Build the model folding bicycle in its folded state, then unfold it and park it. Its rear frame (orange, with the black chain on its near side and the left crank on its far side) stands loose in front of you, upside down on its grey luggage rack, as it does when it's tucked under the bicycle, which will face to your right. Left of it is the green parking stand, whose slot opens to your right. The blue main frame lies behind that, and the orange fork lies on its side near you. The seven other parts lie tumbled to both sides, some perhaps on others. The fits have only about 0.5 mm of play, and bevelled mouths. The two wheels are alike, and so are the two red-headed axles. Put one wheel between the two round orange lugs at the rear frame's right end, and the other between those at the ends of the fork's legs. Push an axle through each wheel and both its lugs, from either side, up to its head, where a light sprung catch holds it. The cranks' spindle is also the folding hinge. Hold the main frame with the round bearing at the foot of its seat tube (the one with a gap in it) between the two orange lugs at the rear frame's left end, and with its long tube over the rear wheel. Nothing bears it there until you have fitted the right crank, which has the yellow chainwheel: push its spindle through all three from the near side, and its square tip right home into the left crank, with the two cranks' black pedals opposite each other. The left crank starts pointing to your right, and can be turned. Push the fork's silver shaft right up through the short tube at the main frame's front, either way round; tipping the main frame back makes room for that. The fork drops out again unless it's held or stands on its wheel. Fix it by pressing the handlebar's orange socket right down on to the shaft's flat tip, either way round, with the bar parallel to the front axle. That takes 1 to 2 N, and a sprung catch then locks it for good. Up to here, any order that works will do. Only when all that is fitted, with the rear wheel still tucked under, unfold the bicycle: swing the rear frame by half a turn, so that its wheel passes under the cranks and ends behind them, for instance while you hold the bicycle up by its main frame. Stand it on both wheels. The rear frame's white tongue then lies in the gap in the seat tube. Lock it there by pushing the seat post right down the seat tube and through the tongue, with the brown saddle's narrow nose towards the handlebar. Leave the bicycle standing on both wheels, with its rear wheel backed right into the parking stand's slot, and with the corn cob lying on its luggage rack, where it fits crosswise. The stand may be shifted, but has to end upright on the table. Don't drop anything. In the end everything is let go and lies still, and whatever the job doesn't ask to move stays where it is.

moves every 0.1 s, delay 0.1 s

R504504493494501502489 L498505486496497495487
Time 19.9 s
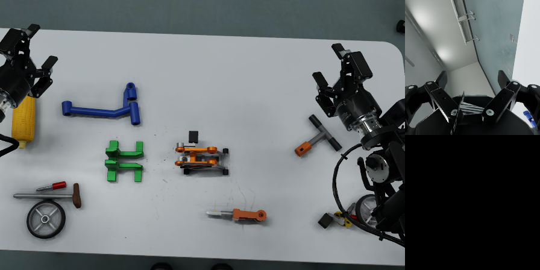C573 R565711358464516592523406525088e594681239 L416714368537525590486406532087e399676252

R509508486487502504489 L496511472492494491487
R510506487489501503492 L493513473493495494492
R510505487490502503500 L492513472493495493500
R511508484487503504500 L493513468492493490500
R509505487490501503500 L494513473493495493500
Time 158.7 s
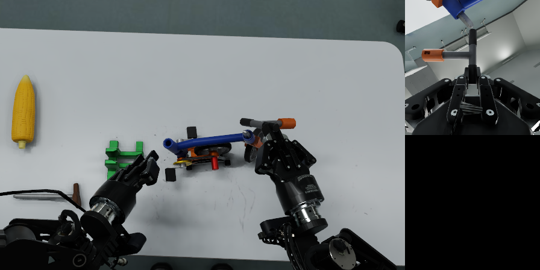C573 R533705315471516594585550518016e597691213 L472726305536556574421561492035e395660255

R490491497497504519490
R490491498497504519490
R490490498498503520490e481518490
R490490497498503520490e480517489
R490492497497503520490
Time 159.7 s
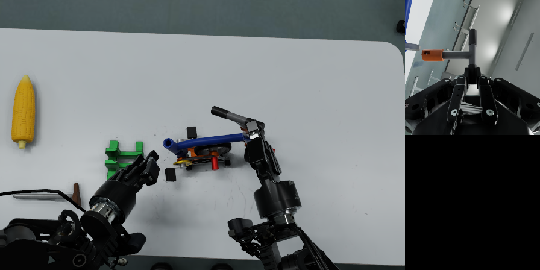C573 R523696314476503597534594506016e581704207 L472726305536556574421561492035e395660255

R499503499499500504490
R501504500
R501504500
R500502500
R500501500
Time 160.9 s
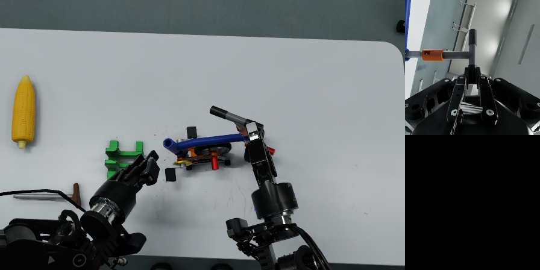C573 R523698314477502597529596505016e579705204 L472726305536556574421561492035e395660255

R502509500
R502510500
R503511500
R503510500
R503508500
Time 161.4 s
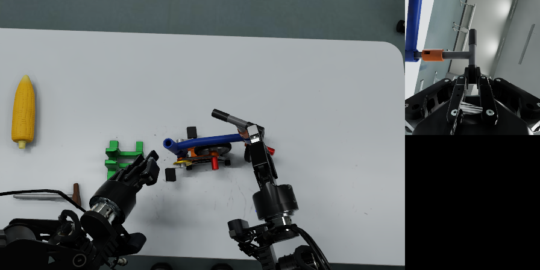C573 R524703314477502597528596505016e579705203 L472726305536556574421561492035e395660255

R502507500
R502507501
R502508501
R502508500
R501505500
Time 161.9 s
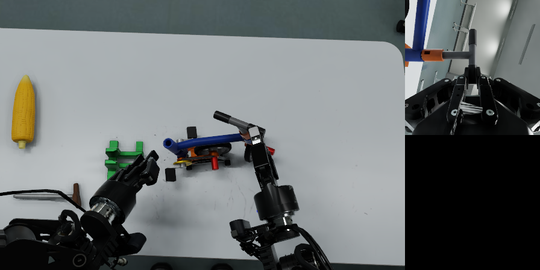C573 R525706314477502597528596505016e579705202 L472726305536556574421561492035e395660255

R501503500
R501503500
R501503500
R501503500
R501503500
R500503500
R500503500
R501503500
R501502500
R500502500
R500502500
R500502500
R499500500
R498498500499500499490
R497496500498501499490
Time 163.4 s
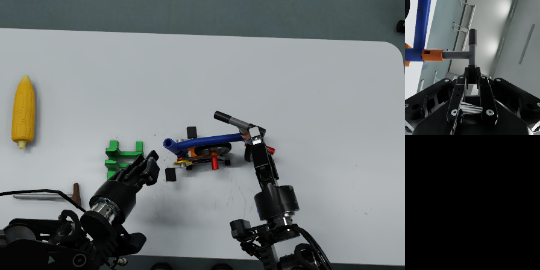C573 R525706314477502597529596505016e579705202 L472726305536556574421561492035e395660255

R497494501
R497495501
R498495500
R498495500
R498495500
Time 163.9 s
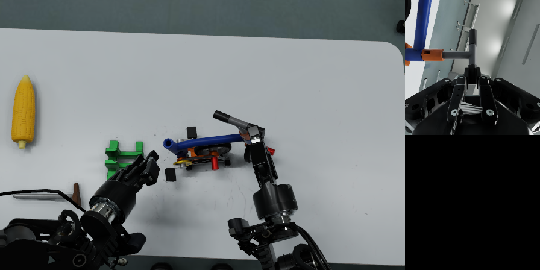C573 R525706314478505597530595502016e579705203 L472726305536556574421561492035e395660255

R498495500
R498495500
R498496500
R498496500
R499497500
R499498500
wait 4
R501500500499500500490
R502501501498501501490
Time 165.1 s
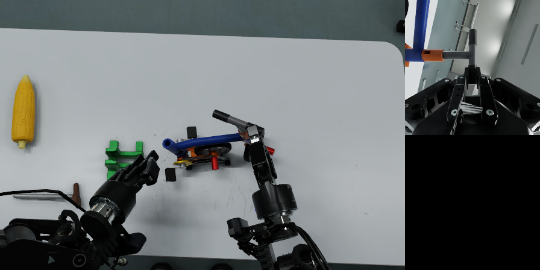C573 R525705314478504597529596503016e578705203 L472726305536556574421561492035e395660255

R502501501499500501514
R501500501499500500512
R502501501499500499509
R502501500
R502502500
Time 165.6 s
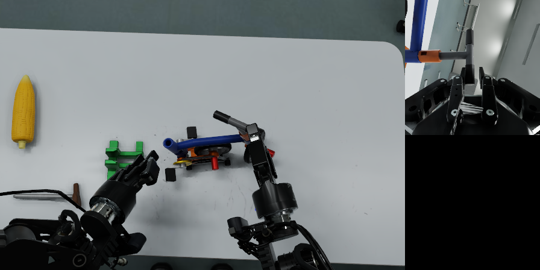C573 R525705314478505597529596501027e579705203 L472726305536556574421561492035e395660255

R501502500
R501502500
R502503495
R503504491
R502503490
R502502491
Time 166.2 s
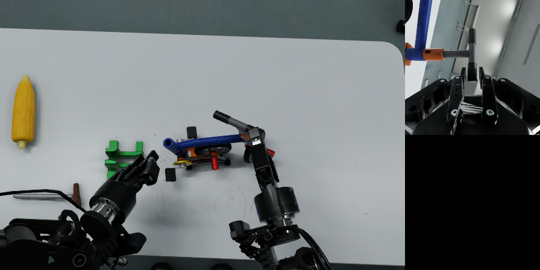C573 R526706312478506597529596501027e579705202 L472726305536556574421561492035e395660255

R501502492
R501502493
R501502493
R501502494
R500501496
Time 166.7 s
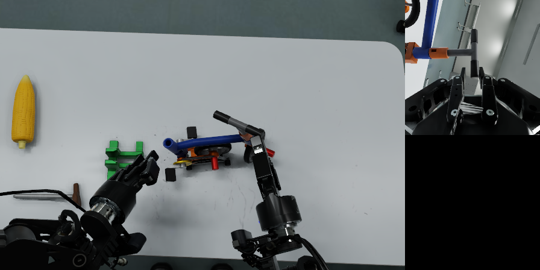C573 R526707309478506597529596501027e580704198 L472726305536556574421561492035e395660255

hold
hold
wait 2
R497514495498497500491 L502498500502505502500
R494528491495494500491 L504496500504510505500
R494536489493493499493 L502494503504510507500
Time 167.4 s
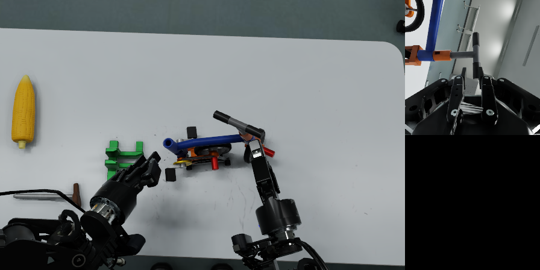C573 R525710307475507597528596500022e581703197 L474726304539556573420559498035e395659255

R494535489494493499489 L503493504505510507500
R493536489494493499491 L504493504506510507500
R494535489494493499495 L503494503505509507500e505483506
R494534489494493499492 L504494503505510506500e506482506
R494535489494493499492 L507492504506511506500
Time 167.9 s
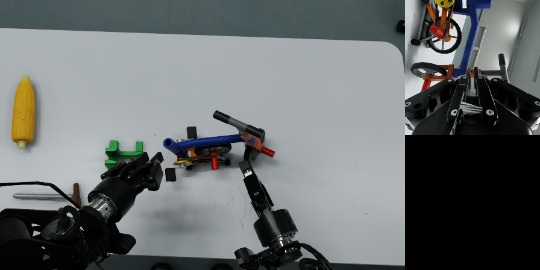C573 R521727301462517591529595494005e584701195 L476724305545555570414549517035e396653256

R494534489494493499500 L506493504507510507500
R494534490494493499500 L506494503507510507500
R493534490494493499500 L507496503506510507500
R493533490494493499500 L507496503506510506500
R496518495497496500500 L509495503508512507500
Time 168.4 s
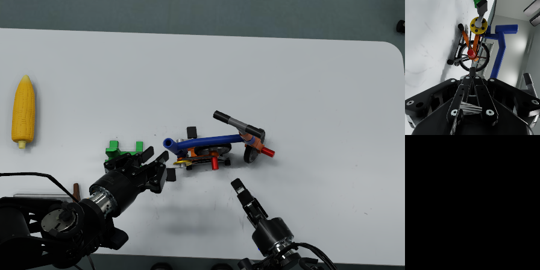C573 R518745295451528583532594487000e584701197 L479722306552553567415535539035e398648258

R499504500 L510495503509513509500
R499499501 L512495504510513510500e513488509
L513496504511514510500e514488509
L515496503511514510500
L514497503511513510500
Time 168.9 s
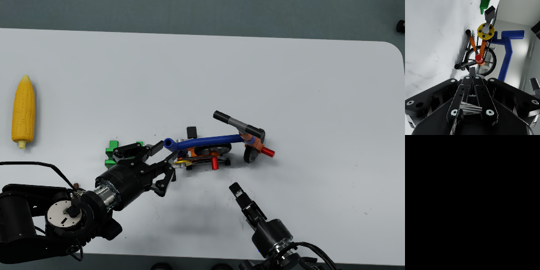C573 R517748294449529581532594487000e584701197 L484720307559551563423513563035e403643261

L513498504511513510500
L512499504511513510500
L513499503512513510500
L513500503512513510500
L513501504512512510500
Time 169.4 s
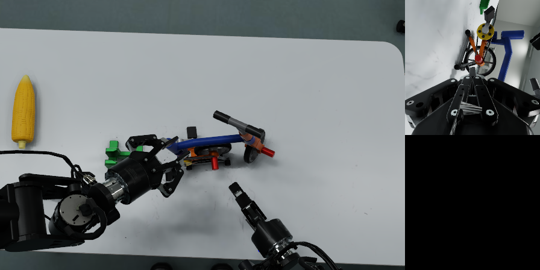C573 R517748294449529581532594487000e584701198 L490720308565549558440485579035e410640264

L512501504513511510500
L512502503513511510500
L512504502513512510500
L512504502513511510500e510505504
L511505503513510510500e508506504
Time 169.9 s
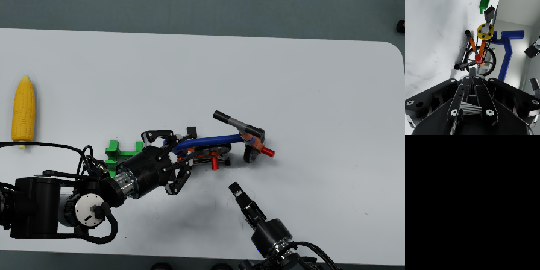C573 R517748294449529581532594487000e584701198 L496721309569547556463456582035e417640267

L505504501507506506500
L504505500506505505500
L505505501509506507500
L506504502508506507500e501507501
L506504501508507507500e498509500
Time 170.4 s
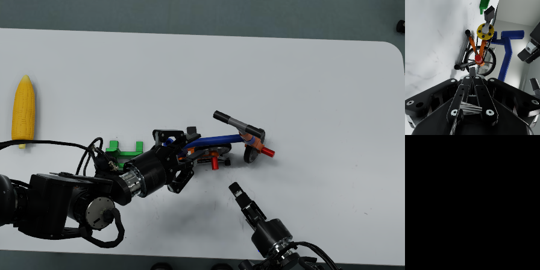C573 R517748294449529581532594487000e584701198 L499723310570546555480439577035e421641269

L502506502509506507500
L502507502508505506500
L503504500504503503500
L501502499e496505499
Le495504499
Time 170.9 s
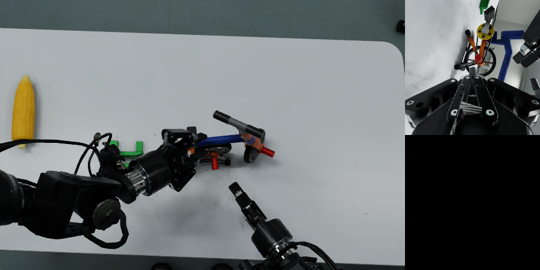C573 R517748294449529581532594487000e584701198 L501725311571545554492429570035e422644269

L498502500
L498502500
L498502500
hold
hold
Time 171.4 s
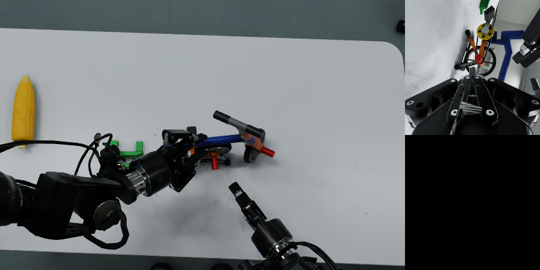C573 R517748294449529581532594487000e584701198 L501725311571546554492429570035e421645269

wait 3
L504505503
L507510506
L509512504
L508510502e498517500
L507508501e494516499
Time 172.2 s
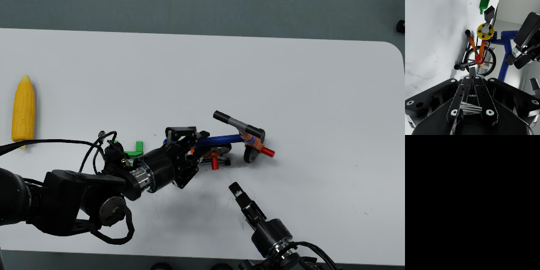C573 R517748294449529581532594487000e584701198 L503728313571545554492428569035e423648270

L501508502
L502507503
L505506502
L506506501e498511499
L504504500e495511498
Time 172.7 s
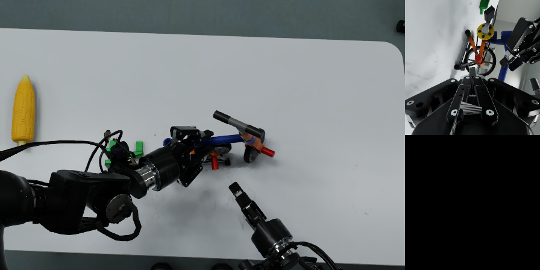C573 R517748294449529581532594487000e584701198 L505731315570545555492428569035e422653269

L500504500
L499502500500500501470
L500501500500500500470
L501500500500500500482
L501500499500500500489
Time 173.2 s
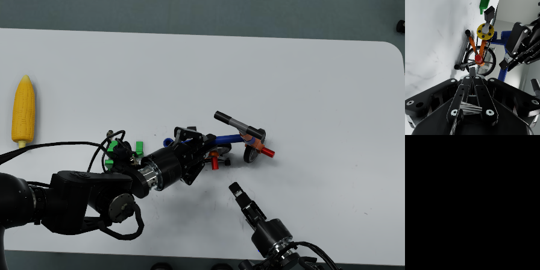C573 R517748294449529581532594487000e584701198 L505732315570546554492429570018e421656269

L501500499500500500489
L501500499500500500489
hold
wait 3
L502491499500501500490
L504481497500502500490
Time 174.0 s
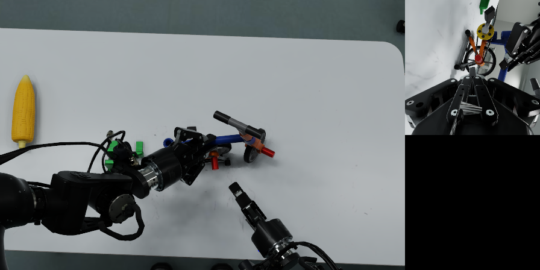C573 R517748294449529581532594487000e584701198 L506732314570546554493429570018e421655269

L508471497500504499490
L511465497501506498490
L512465498501506497490e491484497
L510467498501505497490e491486497
L504476501502502499490
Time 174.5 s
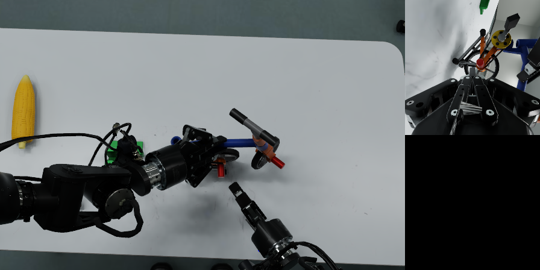C573 R517748294449529581532594487000e584701198 L511720310576546546498431572018e419647269

L501481503
L500484504
L500485505
L499490505
L500493504
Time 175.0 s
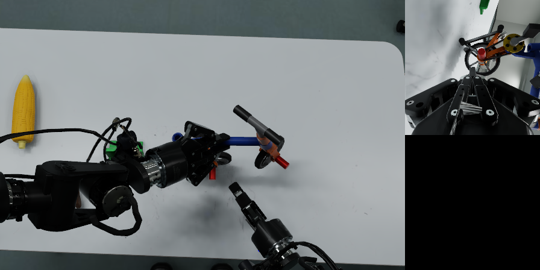C573 R517748294449529581532594487000e584701198 L512714309576546545500430572018e418643268

L500495504
L500495504
L500495504
L500495504
L500495504
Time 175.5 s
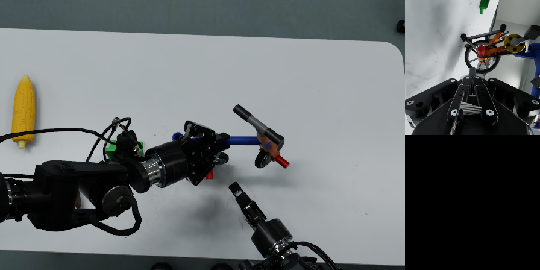C573 R517748294449529581532594487000e584701198 L512714309577546545499430571018e418643268

L499496503
L500497502
L500499500
hold
hold
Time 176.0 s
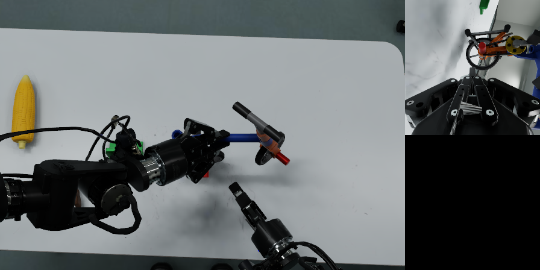C573 R517748294449529581532594487000e584701198 L511713310577545546499429571018e417643268

hold
hold
hold
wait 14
R499501515
R499501530
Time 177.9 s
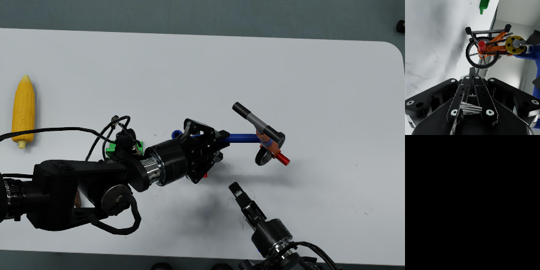C573 R517748295449529581532594486000e584702199 L511713310577545546499429571018e417643268

R500498524
R499499524
R499502531
R499499524
R492499515
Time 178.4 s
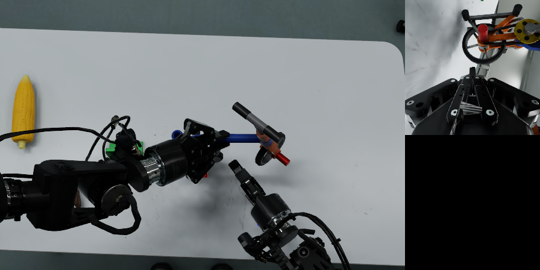C573 R517749309449529581532594487000e581704208 L511713310577545546499429571018e417643268

R485502513
R479500509
R478499503
R486500499
R488500499
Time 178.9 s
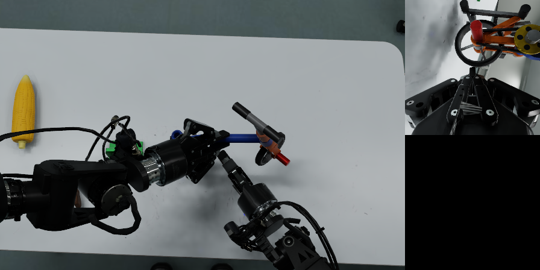C573 R510749313449529581532594487000e576706213 L511713310577545546499429571018e417643268

R487501500
R485500499
R491500500
R493500499e501499507
R493500499e501498507
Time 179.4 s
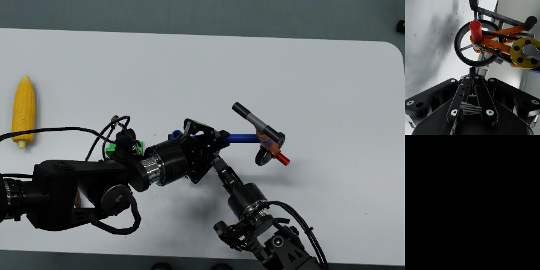C573 R505749313450529581532594486000e573707214 L511713310577545546499429571018e417643268

R492500500
R492500500
R491500499
R492500499
R495500499
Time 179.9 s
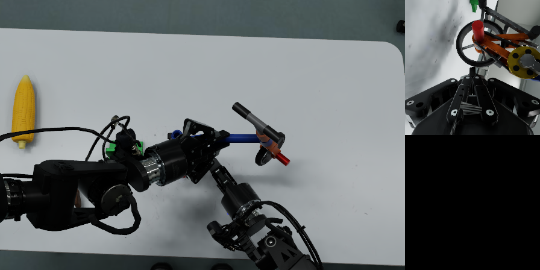C573 R501749313450529581532594487000e572707216 L511713310577545546499429571018e417643268

R498500499e503498505
Re503498504
hold
hold
hold
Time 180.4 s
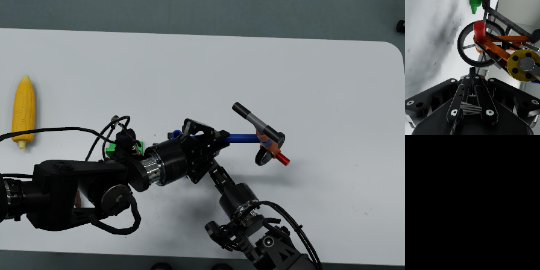C573 R500749313450529581532594487000e572707218 L511713310577545546499429571018e417643268

hold
hold
L500504501499501499490
L500509501
L499514501499500499490
L501514499499501498490
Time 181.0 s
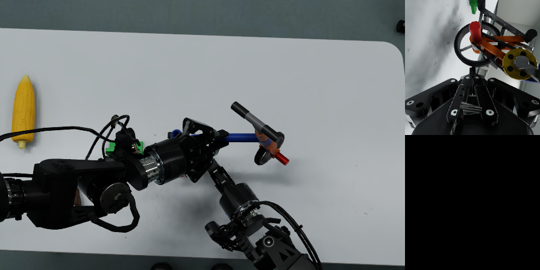C573 R500749313449529581532594487000e573707217 L511715311577544545498430571018e417644268

R506500486 L501511499
R513501473e519495483 L499512499
R513504476e517495486 L499510498
R519502481 L499509498
R526499480 L499510499
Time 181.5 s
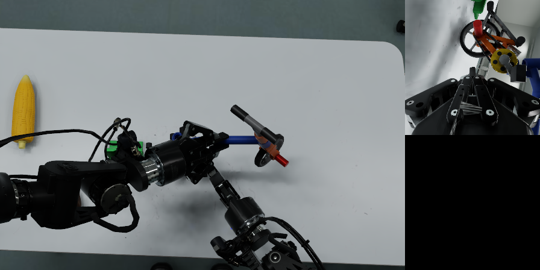C573 R503749306449529581532594487000e577706213 L511718311579543545497430571018e418648268

R524502483 L499509499
R521502485 L500511499
R520499486 L500513499
R521500487 L500515498
R517500490 L500513498
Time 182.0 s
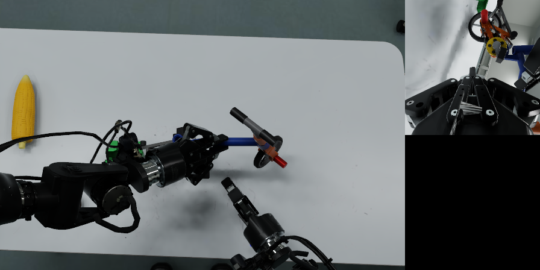C573 R514748296449528581532594487000e586701204 L511723311579543545497430571018e419651269

R509501495 L500513498
R504501499 L500513499
L500512499
L500511498
L500509498
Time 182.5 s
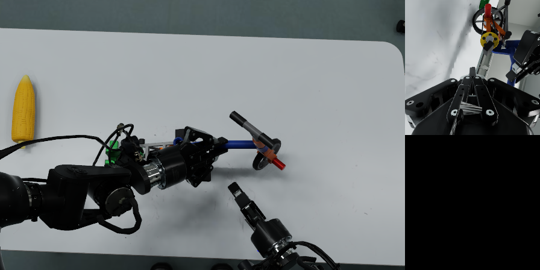C573 R516748294449529581532594487000e588699202 L511727311579543545497430571018e420654269

L500508498
L500509499
L500510499
L500507499
L500504498
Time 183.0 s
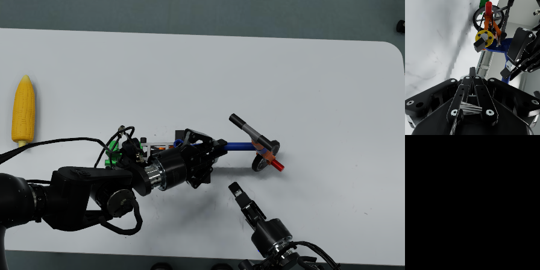C573 R517748294449529581532594487000e588699202 L511731311578543545497430571018e421657269

L500503499
L500503499
L500502499
L500502498
L500502498
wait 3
L497501499
L494500499500501499490
L488500500
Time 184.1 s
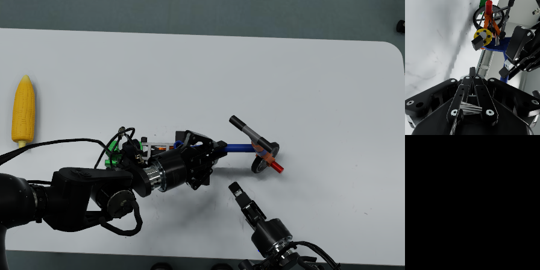C573 R517748294449529581532594487000e588699202 L511731310579543544498430572018e421657269

L483501502
L482501502
L483500501
L483500501
L483500501
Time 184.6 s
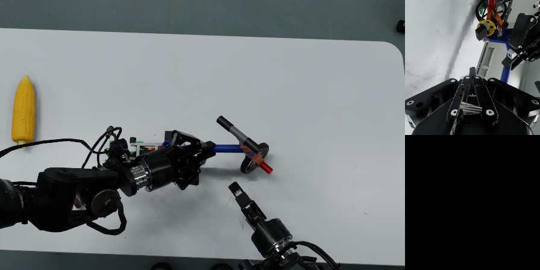C573 R517748294449529581532594487000e588699202 L504731310579543543498430572018e416656267

L482500501
L482500501
L488500502
L490500502
L491500501500500501490e490501495
